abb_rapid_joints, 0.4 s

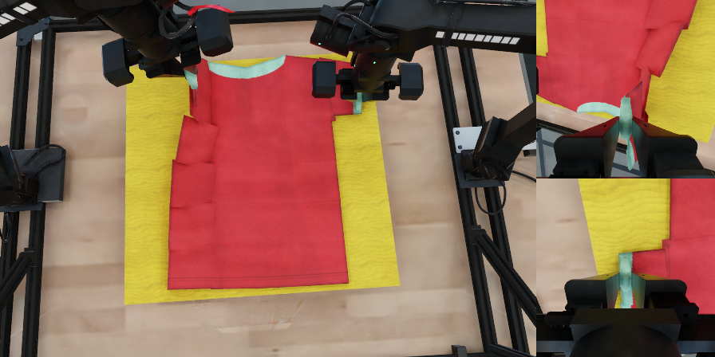R joints -27 93 68 -66 0 68, 125 -212 98, -2 -2 -100, 9 100 -2, 12. L joints 21 108 116 -83 5 -77, 125 82 241, 1 -26 -97, -12 96 -26, 12. Camera -178 -27 812, 22 -1 -98, -6 -100 -1
T_ROB_R: MoveAbsJ [-26.6,93.4,68.4,-66.5,-0.2,68.1], vmax, fine, tool0;
T_ROB_R: g_MoveTo 12.0;
T_ROB_L: MoveAbsJ [21.1,108.5,115.8,-83.2,4.9,-76.7], vmax, fine, tool0;
T_ROB_L: g_MoveTo 12.1;

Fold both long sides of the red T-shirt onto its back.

T_ROB_R: g_MoveTo 0.0;
T_ROB_L: MoveAbsJ [17.9,123.7,129.2,-77.9,5.4,-80.1], vmax, fine, tool0;
T_ROB_L: g_MoveTo 0.0;
